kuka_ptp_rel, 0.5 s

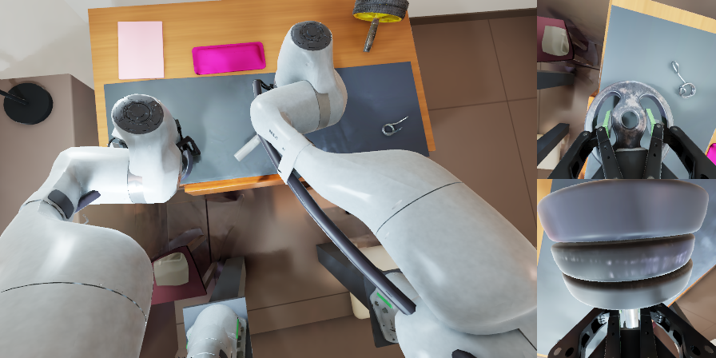R joints 48 47 -29 -84 28 122 69, 631 16 72, -4 3 -100, -84 -55 2, 28. L joints -16 19 19 -128 12 147 -112, 549 367 77, 1 23 -97, 97 24 6, 64. Camera 396 136 737, 7 -8 -99, -14 -99 7

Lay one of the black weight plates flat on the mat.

R: PTP_REL {A1 0.08, A2 -0.21, A3 -0.04, A4 -0.39, A5 0.00, A6 0.16, A7 -0.08}
R: GRIP(0.2)
L: PTP_REL {A1 -8.80, A2 13.10, A3 6.26, A4 9.04, A5 13.02, A6 -7.76, A7 -8.12}
L: GRIP(22.9)
